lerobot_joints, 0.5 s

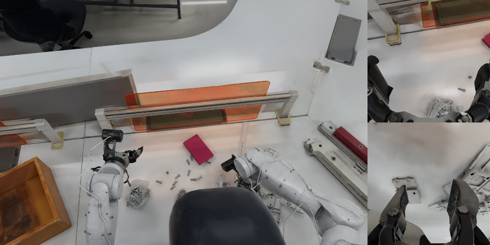R joints -28 -49 15 -83 -25 18 87, 386 -234 58, -13 -6 -99, 43 -90 0, 57. L joints 70 -77 -85 -106 73 0 -61, 556 236 240, 81 -14 -58, -16 -99 1, 120. Camera 59 38 1257, 50 -3 -87, -10 -99 -2
{"right_j1.pos": -28.4, "right_j2.pos": -49.3, "right_j3.pos": 15.3, "right_j4.pos": -83.4, "right_j5.pos": -24.9, "right_j6.pos": 17.5, "right_j7.pos": 86.9, "right_grip.pos": 48, "left_j1.pos": 69.8, "left_j2.pos": -76.9, "left_j3.pos": -84.8, "left_j4.pos": -106.1, "left_j5.pos": 72.5, "left_j6.pos": 0.3, "left_j7.pos": -61.1, "left_grip.pos": 100}

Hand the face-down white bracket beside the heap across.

{"right_j1.pos": -29.9, "right_j2.pos": -46.8, "right_j3.pos": 13.8, "right_j4.pos": -91.5, "right_j5.pos": -25.8, "right_j6.pos": 20.6, "right_j7.pos": 86.7, "right_grip.pos": 47, "left_j1.pos": 69.8, "left_j2.pos": -76.9, "left_j3.pos": -84.8, "left_j4.pos": -106.1, "left_j5.pos": 72.5, "left_j6.pos": 0.3, "left_j7.pos": -61.1, "left_grip.pos": 100}
